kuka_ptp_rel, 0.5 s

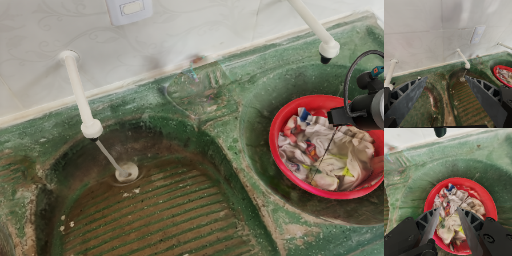R joints -18 10 1 -118 121 37 -33, 372 -398 81, 46 -1 -89, -18 -98 -9, 33. L joints 3 26 -28 -137 -117 51 10, 357 288 335, 78 -25 -58, -29 -96 2, 83. Camera 114 36 729, 47 -19 -86, -37 -93 0

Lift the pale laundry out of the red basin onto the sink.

R: PTP_REL {A1 -4.71, A2 -9.88, A3 -5.21, A4 10.43, A5 -10.38, A6 -3.71, A7 5.48}
R: GRIP(35.0)
